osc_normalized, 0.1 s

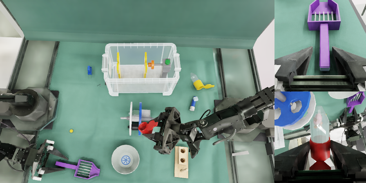R -114 -49 208, 11 74 -66, -95 27 15, 36. L -228 287 18, -12 -90 -42, -99 14 -2, 35. Camera -281 -12 924, 40 1 -92, 5 -100 1

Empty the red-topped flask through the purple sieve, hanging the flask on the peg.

[0.000, 0.000, 0.000, 0.000, 0.000, 0.000, 0.99, 0.002, 0.001, 0.002, 0.000, 0.000, 0.000, 0.05]
